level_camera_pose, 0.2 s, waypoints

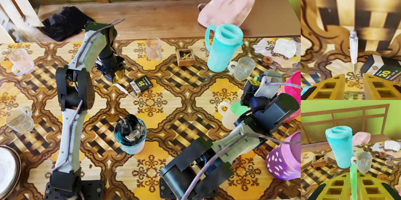R 338 634 422, 10 20 97, 99 4 -11, 7. L -146 804 555, 21 96 -18, 65 0 76, 23. Camera 878, -1 87 49, 100 1 0
R585658356510520597599504489007 L464701389521596482565500576023

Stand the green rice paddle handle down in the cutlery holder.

R583650355510523597599508488000 L464701389521596482565500576024
